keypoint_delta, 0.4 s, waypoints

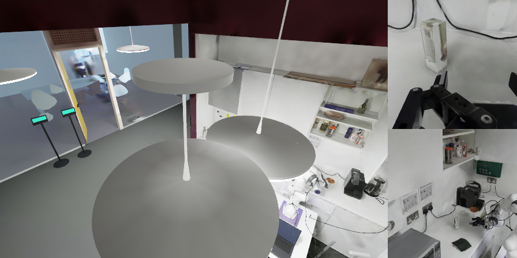R 1714 1968 1809, 51 26 82, 85 0 -53, 88. Camera 2045, 0 53 85, 100 0 0

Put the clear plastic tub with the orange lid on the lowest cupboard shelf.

R523502381553494489526493455
